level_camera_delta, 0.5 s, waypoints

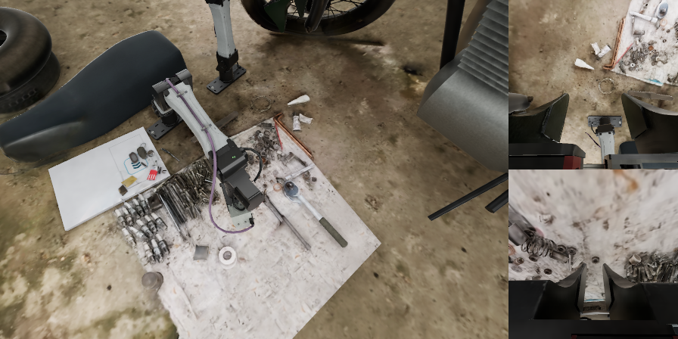R -61 740 286, 4 100 -8, -95 1 -31, 26. L 114 410 704, 48 79 -38, -67 5 -74, 87. Camera 772, 0 89 45, 100 0 0

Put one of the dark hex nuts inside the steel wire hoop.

R498517503504499503499 L500500500500500500500
